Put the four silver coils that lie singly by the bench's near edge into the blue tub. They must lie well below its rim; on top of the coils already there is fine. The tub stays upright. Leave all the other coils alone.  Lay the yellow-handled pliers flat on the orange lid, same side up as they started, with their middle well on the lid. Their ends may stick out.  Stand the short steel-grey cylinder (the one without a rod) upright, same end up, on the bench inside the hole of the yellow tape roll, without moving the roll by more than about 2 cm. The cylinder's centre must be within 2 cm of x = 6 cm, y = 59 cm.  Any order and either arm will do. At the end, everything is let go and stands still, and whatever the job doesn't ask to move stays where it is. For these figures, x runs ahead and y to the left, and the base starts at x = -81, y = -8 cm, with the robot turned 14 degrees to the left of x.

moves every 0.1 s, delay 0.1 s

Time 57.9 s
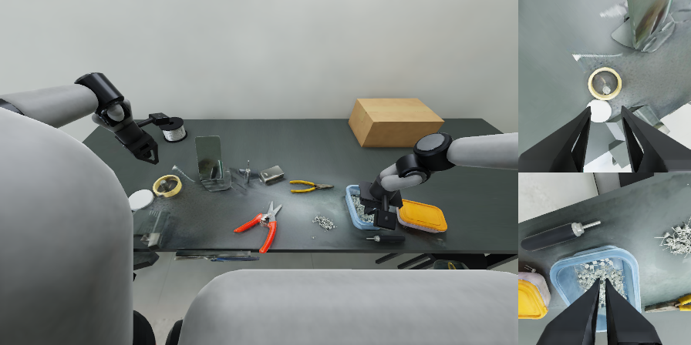C546 R580633334500600499404500529007e606524277 L413605365511598514577501436041e416527278

R500500504
R499498504
R498497504
R499497504
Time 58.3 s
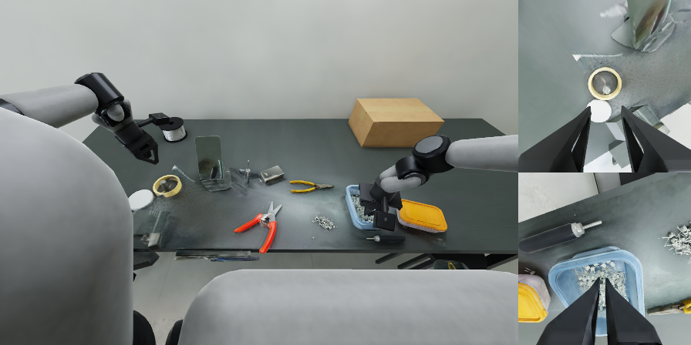C546 R580634334500600499405501530007e606524278 L413605365511598514577501436041e416527278

R499498503
R499498502
hold
hold
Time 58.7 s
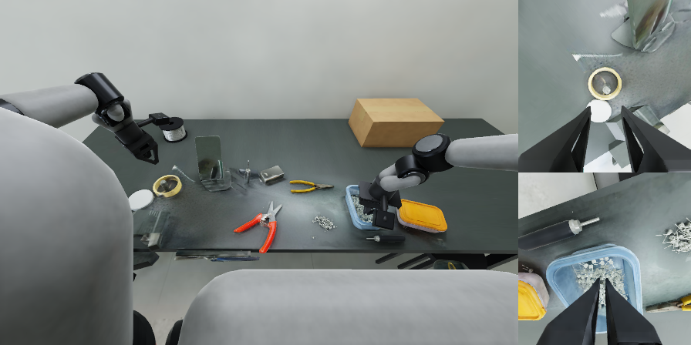C546 R580633335500600500405500530007e606524278 L413605365511598514577501436041e416527278

hold
R500499500500500500517
R500499500500500500517
R500499500500500500512
hold
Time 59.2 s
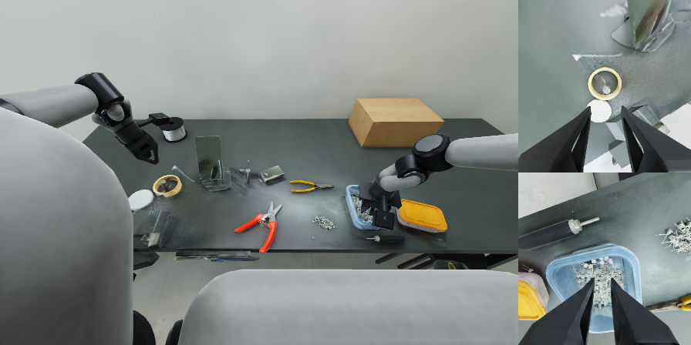C546 R580633335500600500405500530022e606524278 L413605365511598514577501436041e416527278

hold
hold
R492480497500503500500
R484461493500506500500
R474466490501508500500
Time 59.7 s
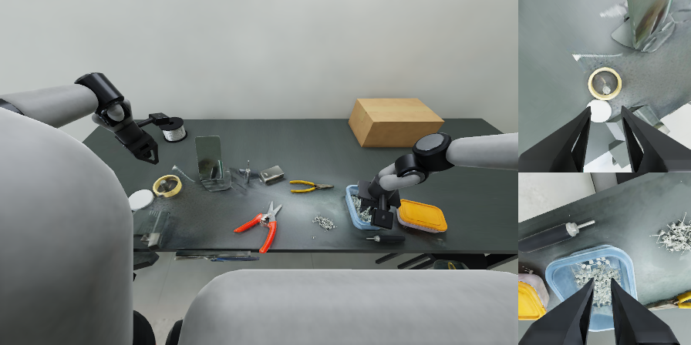C546 R577630334499600500405499532023e606523277 L413605365511598514577501436041e416527278

R473485488501510499500
R469500479498511499500
R480501484497506499500
R480499488499506499500
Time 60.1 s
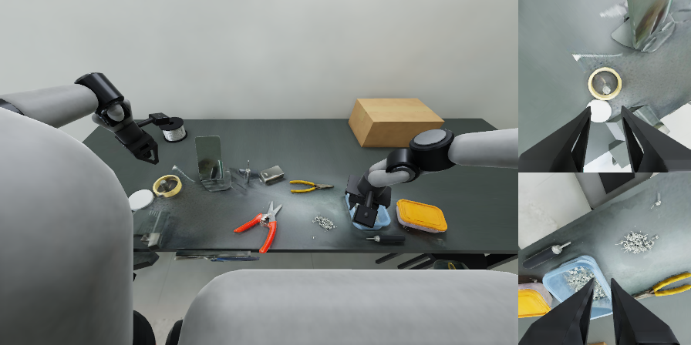C546 R565624330499600502411498545023e607518273 L413605365511598514577501436041e416527278

R475499487499509499500
R464500480498509500500
R477500486498505499500
R478501486498505499500
